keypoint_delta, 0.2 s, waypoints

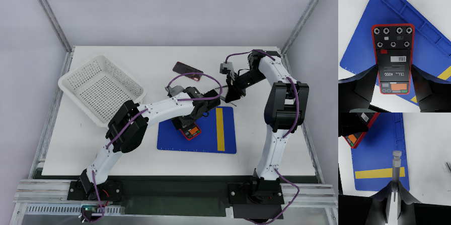R 244 857 537, -72 69 -7, 22 32 92, 14. L 58 885 444, -25 87 42, 83 -3 55, 72. Camera 946, -1 88 48, 100 1 0

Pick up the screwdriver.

R499500501504505513498496487 L497536494488501493508499507
